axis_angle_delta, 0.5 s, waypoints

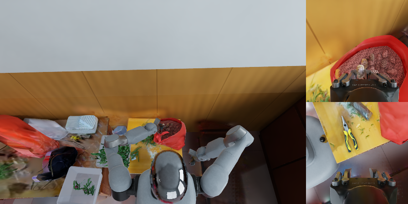R 273 -259 118, 8 15 -98, 90 -43 0, 48. L 608 -21 188, 50 -37 -78, -59 -81 0, 21. Camera -115 40 1658, 56 2 -83, -1 -100 -3

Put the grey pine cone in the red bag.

right position: 0.0 0.0 0.0; rotation: -0.26 0.39 0.88 0.1; gripper: 4.8
left position: 2.2 -0.6 -4.9; rotation: 0.65 0.10 0.75 0.7; gripper: 0.0
